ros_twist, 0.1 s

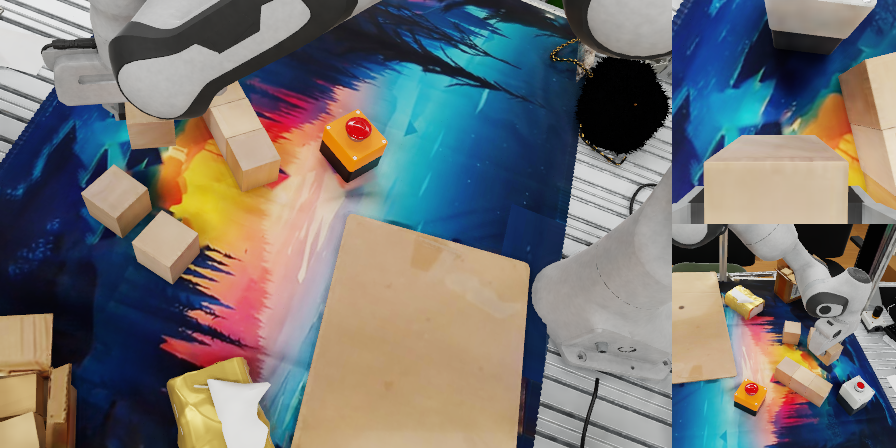R 664 18 107, 0 0 -100, -85 -53 0, 58. Camera 372 437 737, 1 -49 -87, -93 -32 17

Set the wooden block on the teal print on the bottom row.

twist: {linear: {x: 0.000, y: 0.001, z: -0.003}, angular: {x: 0.00, y: 0.00, z: 0.00}}
gripper: {position: 0.017}
